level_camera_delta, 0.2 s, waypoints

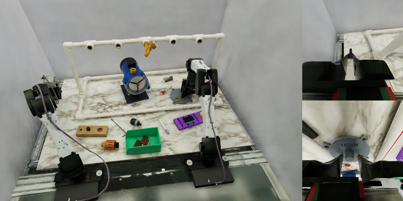R 216 855 947, 0 100 -1, -10 -1 -100, 49. L -587 799 913, -3 16 99, 100 1 3, 17. Camera 886, 0 70 72, 100 0 0

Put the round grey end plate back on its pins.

R501503501501500500499 L500506500499500499483
